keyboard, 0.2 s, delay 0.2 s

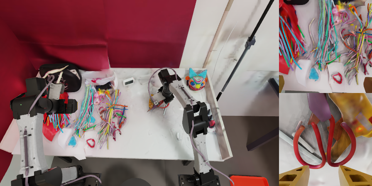R 137 916 578, -5 99 17, -53 -17 83, 34. L -373 671 391, 2 87 49, 100 -2 -1, 94. Camera 981, -2 83 56, 100 2 0

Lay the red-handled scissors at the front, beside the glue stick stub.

-
